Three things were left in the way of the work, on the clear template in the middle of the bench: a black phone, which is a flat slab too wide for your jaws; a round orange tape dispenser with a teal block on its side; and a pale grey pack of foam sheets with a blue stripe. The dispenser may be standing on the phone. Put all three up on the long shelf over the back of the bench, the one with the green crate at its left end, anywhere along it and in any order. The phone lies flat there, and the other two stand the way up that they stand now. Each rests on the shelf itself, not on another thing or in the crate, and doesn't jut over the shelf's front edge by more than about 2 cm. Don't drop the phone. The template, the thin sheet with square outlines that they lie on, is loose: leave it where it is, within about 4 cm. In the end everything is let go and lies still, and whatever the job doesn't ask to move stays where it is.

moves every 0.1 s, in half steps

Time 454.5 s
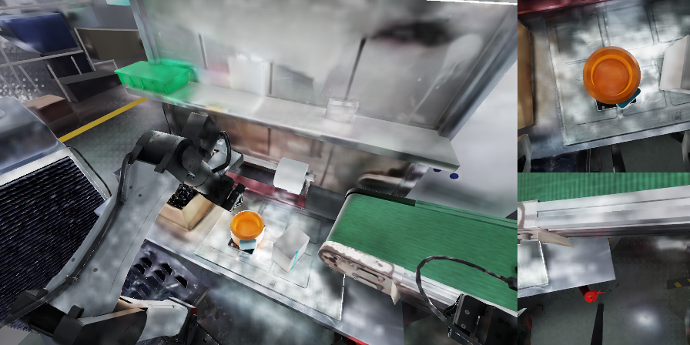C544 R597607267525588540584501445098 L481607341525588540584501445098

L516508502509492496500
L532516505517484493500
L552520502526474488500
L559512506536466481500
L566508509538460475500
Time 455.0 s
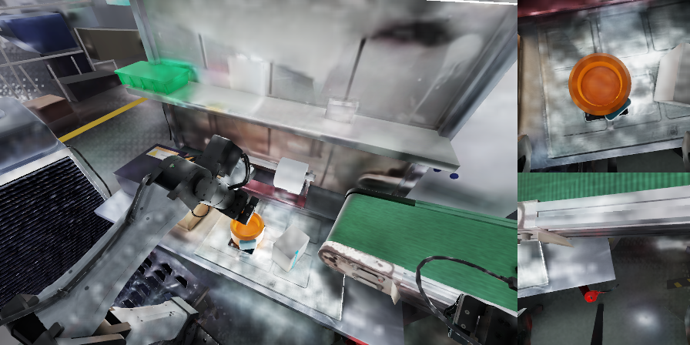C544 R597607267525588540584501445098 L491615338524584548586504450098

L568508513541456471500
L551496519533462474500
L547496512530468473500
L547498503529474471500
L553506489526482474500
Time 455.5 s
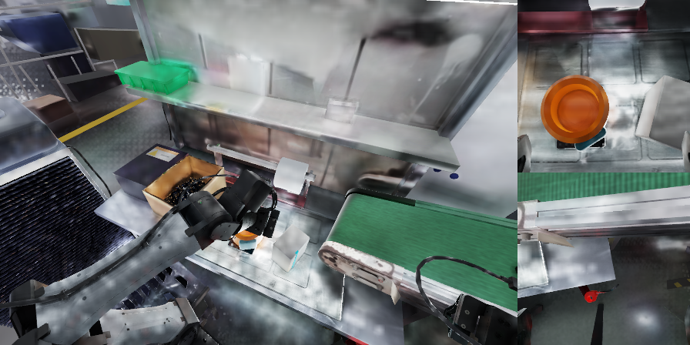C544 R597607267525588540584501445098 L503622335526573563592502460098

L556508480525486472500
L556508480525488472500
L556510475525490472500
L556510473525494469500
L556508473527496465500
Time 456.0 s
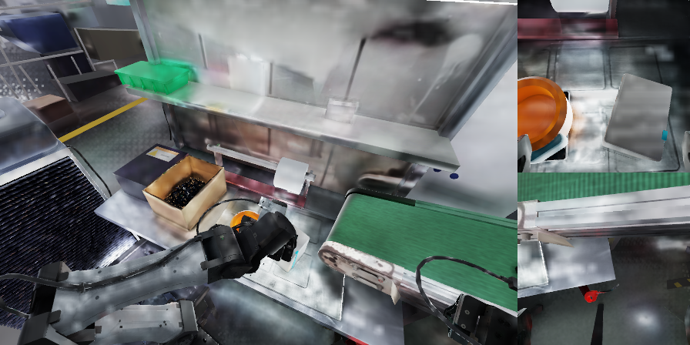C544 R597607267525588540584501445098 L515631327535563569591497458098

L552504473527498465500
L555498471527500458500
L560492470529502450500
L555490471531504446500
L551484476532506443500
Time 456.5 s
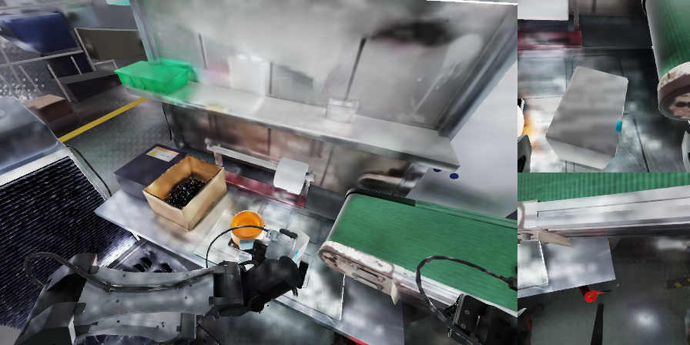C544 R597607267525588540584501445098 L525640317550545574585488449098

L531496492530502454500
L514512503524500467500
L503522508521498477500
L496530508513498491500
L490534507508498502500
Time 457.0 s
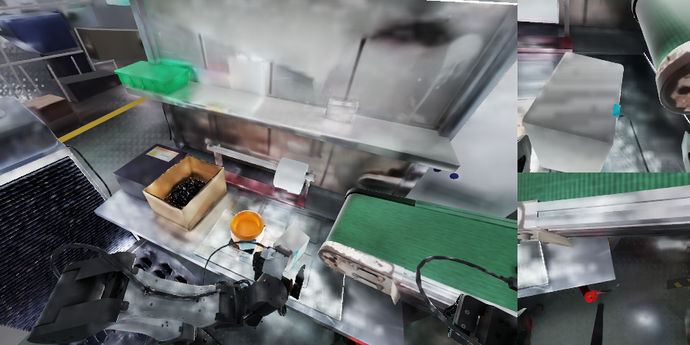C544 R597607267525588540584501445098 L526651317556533576583486446098

L484536505505498508500
L486530504505498508500
L484532505503496512500
L484528508503496512500
L482526509502494511500
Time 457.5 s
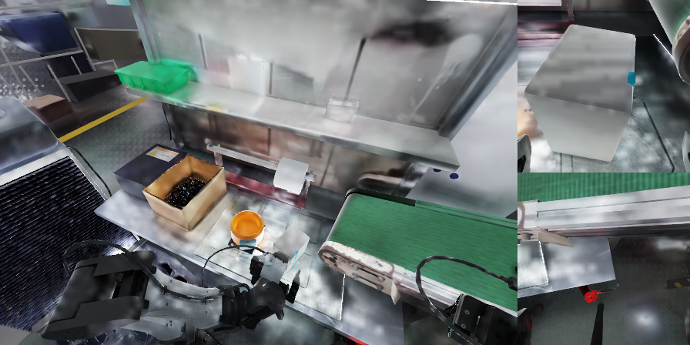C544 R597607267525588540584501445098 L523658316553537576583492445098

L482526509502494511500
L484522508502494511500
L487516509503494508500
L485514510503494508500
L485514510503494508500
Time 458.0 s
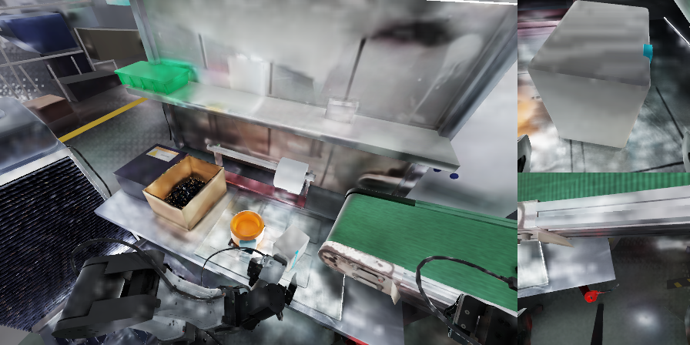C544 R597607267525588540584501445098 L521663317550541576584497446098

L485514510503494508500
L487514509502496506500
L488508508503496505500
L491502508
L494498506
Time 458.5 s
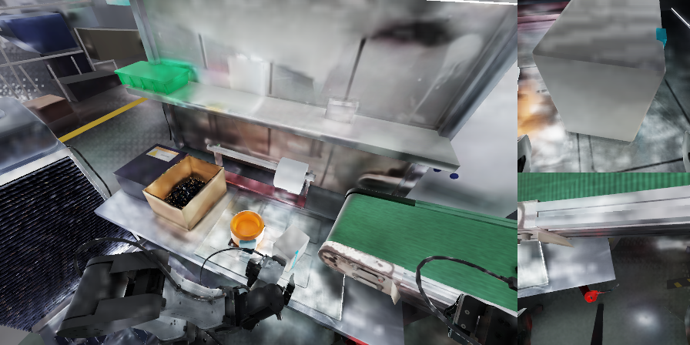C544 R597607267525588540584501445098 L520666317548542577585500447098

L494498506
L494500506
L494500506
L494500506
L496498505
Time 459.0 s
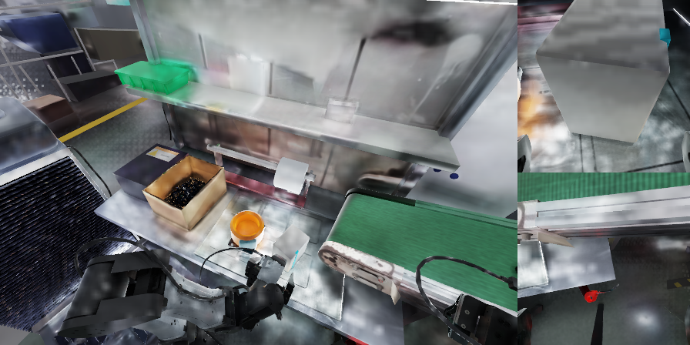C544 R597607267525588540584501445098 L519666318547542577585501447098

hold
hold
hold
hold
L509496503501500494500
L517492508503502491500
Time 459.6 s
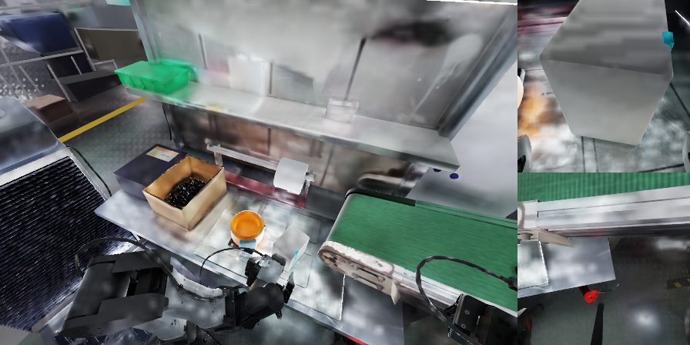C544 R597607267525588540584501445098 L519666318547541578585501448098

L527488516505502485500
L534482519508504480500
L538480518509506477500
L542476516509510477500
L537484516508510480500
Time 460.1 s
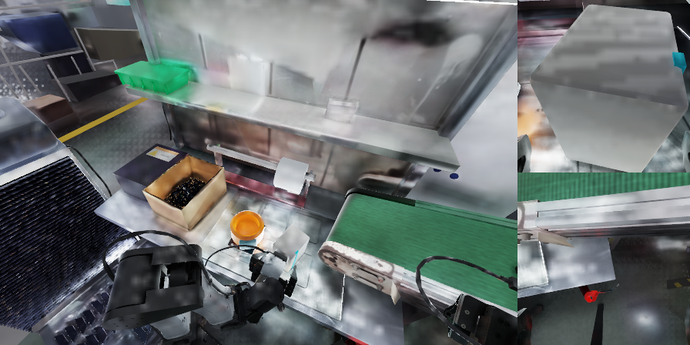C544 R597607267525588540584501445098 L522666323548535581586499450098

L534492516507510486500
L528508513506508494500
L525512512503508498500
L527508511502508496500
L530502514501508494500
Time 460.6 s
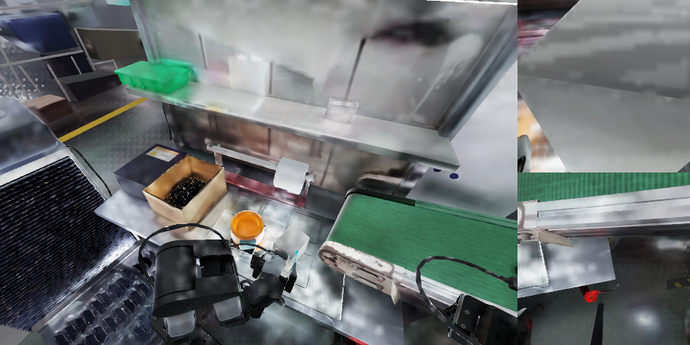C544 R597607267525588540584501445098 L523670327547533582586502450098

L535496513502508492500
L535496513502508492500
L531500511501506494500
L527502508499506496500
L526504507499506496500
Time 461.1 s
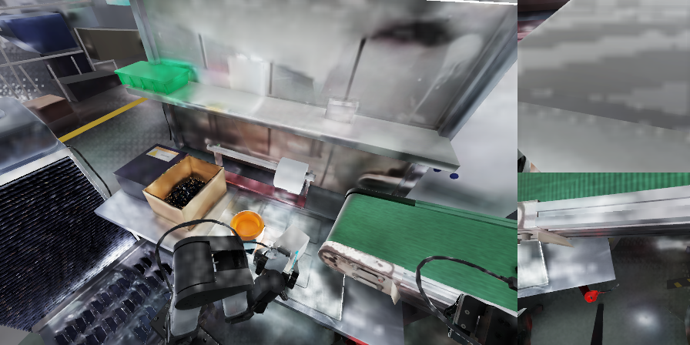C544 R597607267525588540584501445098 L525672330547532582587502450098

L522506507498504497500
L520508506
L519504504499504498500
L520502501498506497500
L519498500498506497500
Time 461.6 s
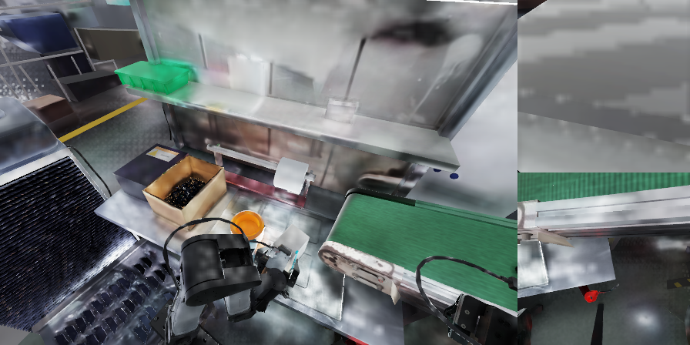C544 R597607267525588540584501445098 L526674331546533583587503451098

L518498498498506497500
L518498498498506497500
L518498498498506497500
L515500497
L508502497
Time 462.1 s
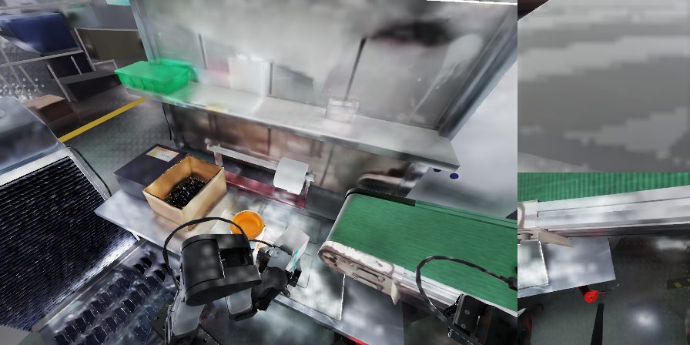C544 R597607267525588540584501445098 L528673332548532582586501449098

L503504498
hold
hold
hold
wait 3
L498500501500500500494
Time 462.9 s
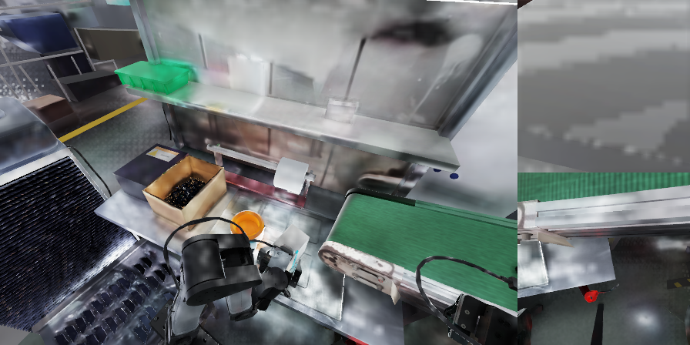C544 R597607267525588540584501445098 L528674331548533581586501448097

L498500501500500500494
L498500501500500500488
L500500500500500500488
L499500498500500500488
L499500498500500500488
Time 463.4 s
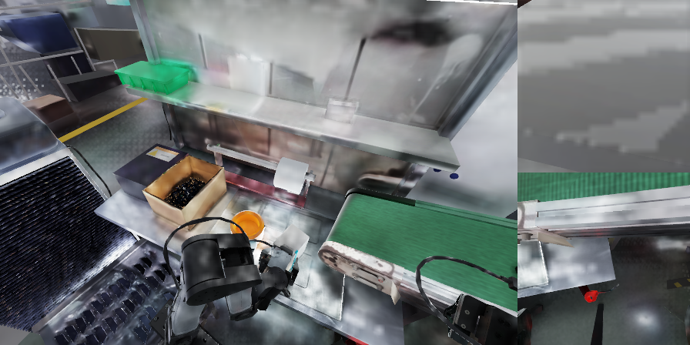C544 R597607267525588540584501445098 L528674331548533581586501449079

L499500498500500500488
L499500498500500500488
L499500498500500500488
L500500500500500500494
L500500500500500500494
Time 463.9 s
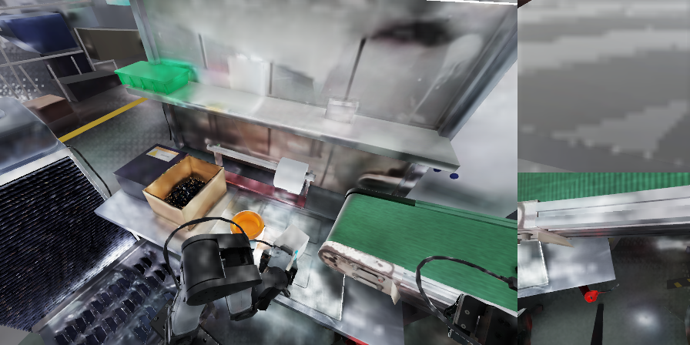C544 R597607267525588540584501445098 L528674331548533581586501449073

L499480498500500500494
L499462498500500500504
L494438494501500504500
L489424491498498508500
L469416489502492518500
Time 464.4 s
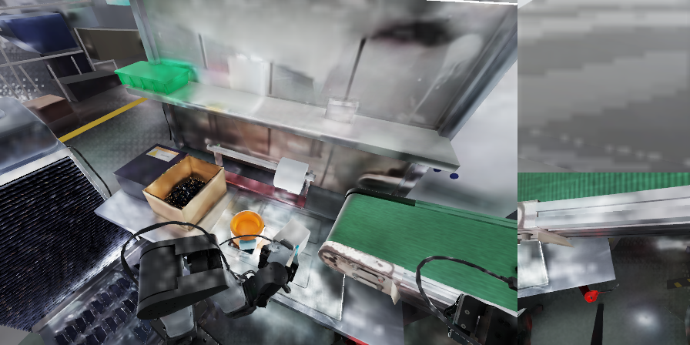C544 R597607267525588540584501445098 L527663331549532581586500449073

L457418490505486526500
L447422492508486531500
L445428496510488534500
L457422500508496531500
L473410503505500526500
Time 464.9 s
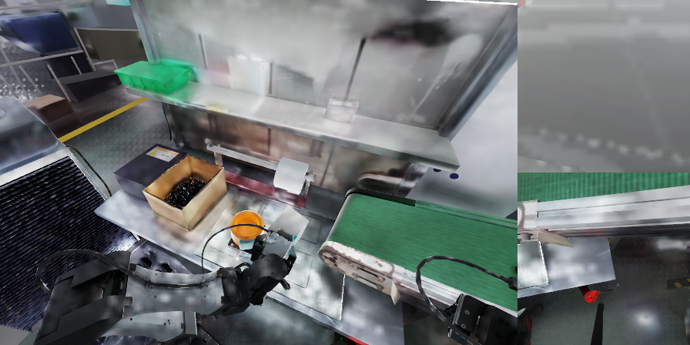C544 R597607267525588540584501445098 L521644329543532585587510452073

L490392514501504516500
L500382522498506511500
L501380531496508508500
L504378531494512506500
L504376531492512503500
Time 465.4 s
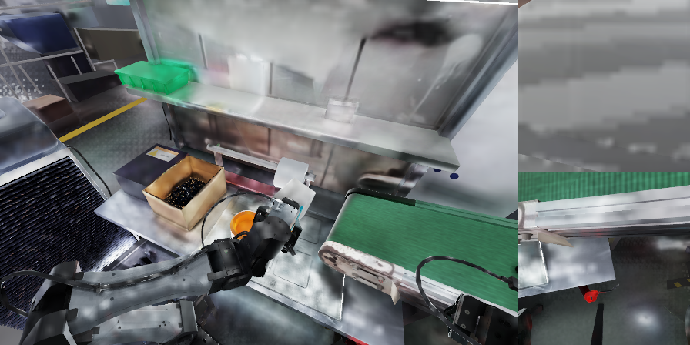C544 R597607267525588540584501445098 L522618336543532584587511451073

L504370531493514500500
L505372533493514500500
L505378533496514501500
L506380534497516499500
L506376534499516496500
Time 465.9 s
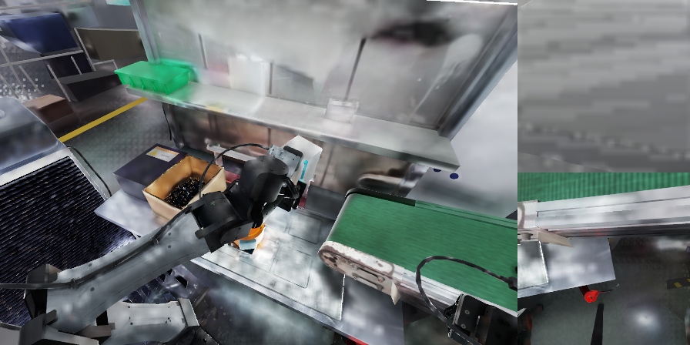C544 R597607267525588540584501445098 L523593345547532582585506448072

L508372538506516491500
L514370539510514486500
L521376551512514485500
L525380563515512486500
L525406570513510487500
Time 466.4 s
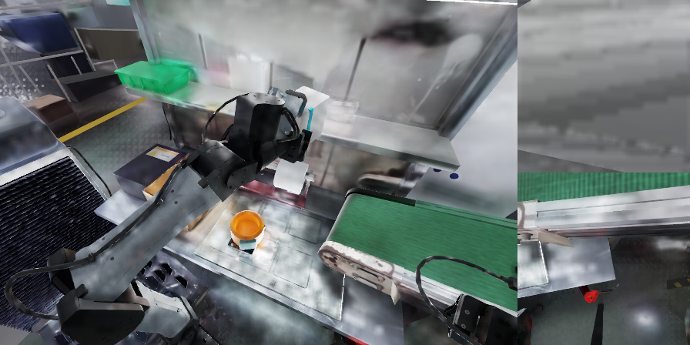C544 R597607267525588540584501445098 L526568358553523582584501446072

L523434568512510490500
L524450566512510492500
L519458543510508493500
L515464545510508493500
L512470552510506493500
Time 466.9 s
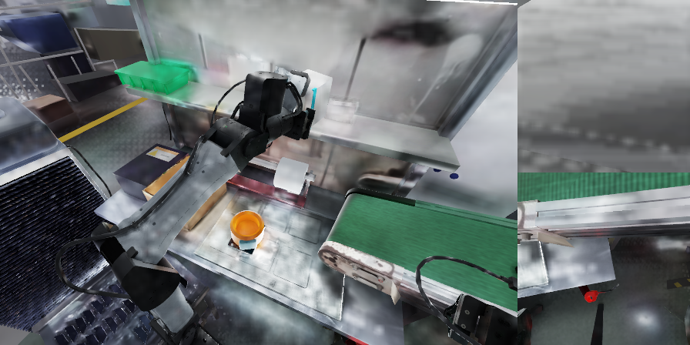C544 R597607267525588540584501445098 L530563374555520581583500444072

L512472569510504493500
L512490576507502496500
L512500573505502497500
L507496555505502497500
L503498548504502499500
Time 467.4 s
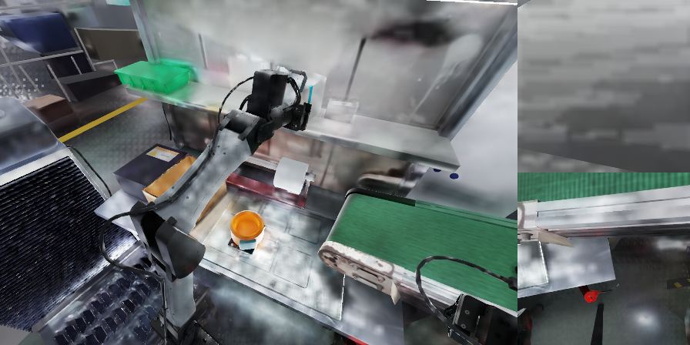C544 R597607267525588540584501445098 L532568390553523582584499446072

L499500542504502499500
L496500534503500501500
L499510527499500503500
L504508521499502503500
L504506517498502501500
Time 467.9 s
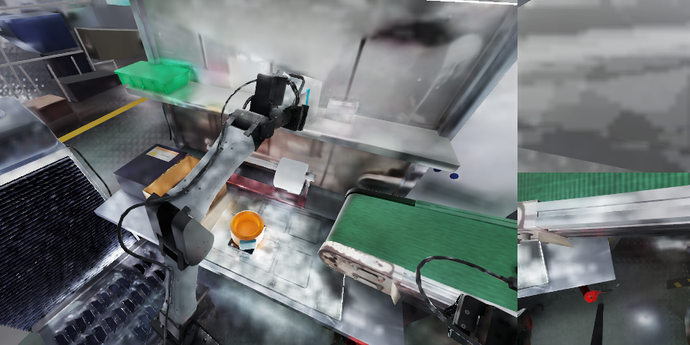C544 R597607267525588540584501445098 L532574397552527581584499447072

L500498512
L501494509500502500500
L503492508
L504496509500502500500
L504500509
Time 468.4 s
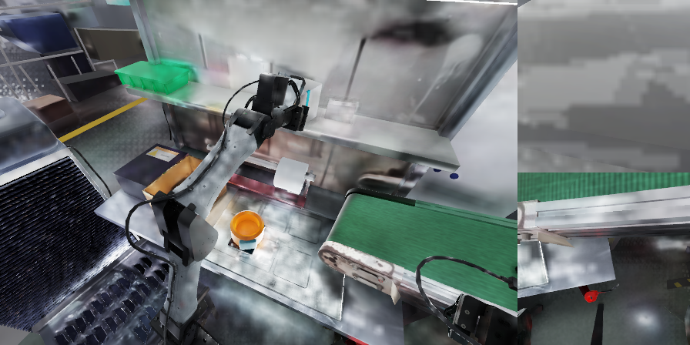C544 R597607267525588540584501445098 L533576399551528581585499447072

L506502513
L507502514
L507502514
L507502510
L503504505
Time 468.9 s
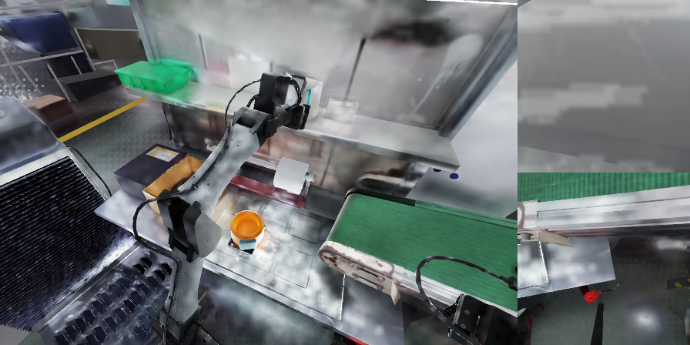C544 R597607267525588540584501445098 L534576401551528581585499447072

hold
hold
hold
L501502502500502500528
L501502502501502502528
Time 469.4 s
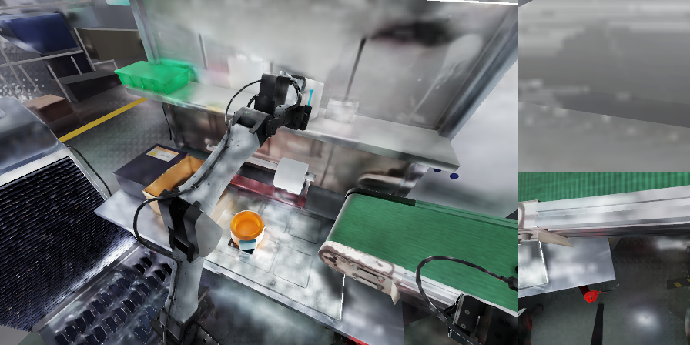C544 R597607267525588540584501445098 L534576401552528581584499446089

L501500502501500502517
hold
L500492500
L497490499
L487484484
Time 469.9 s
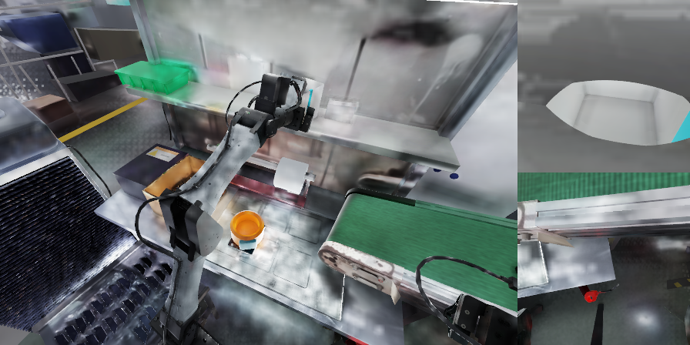C544 R597607267525588540584501445098 L534577401552529580584500446098

L479480471
L461468451502496499500
L445442435505492497500
L424420432512480492500
L412416438514466488500
